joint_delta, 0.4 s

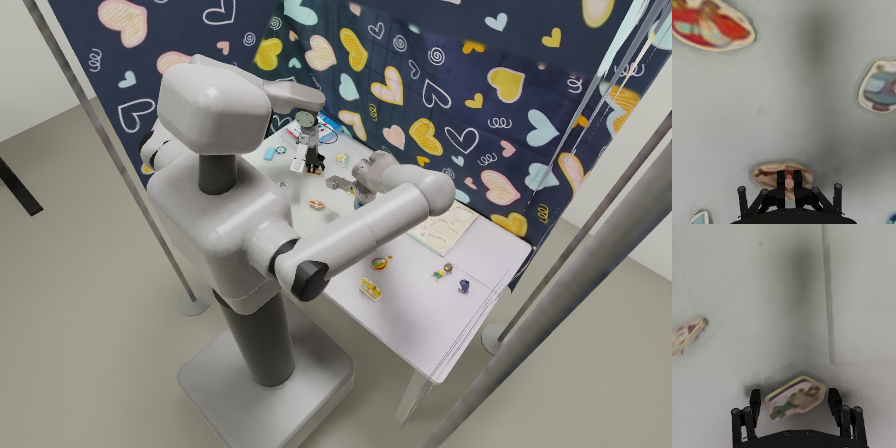R joints 95 14 -128 -86 71 49 30, 358 -62 20, -13 1 -99, 99 -8 -13, 69. L joints -92 38 122 -75 3 -21 -58, 464 250 17, 0 1 -100, -51 86 0, 9. Camera -247 -557 1118, 43 42 -80, 70 -72 0

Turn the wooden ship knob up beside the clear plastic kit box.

R503501501496502500502431 L499499501503500498502513
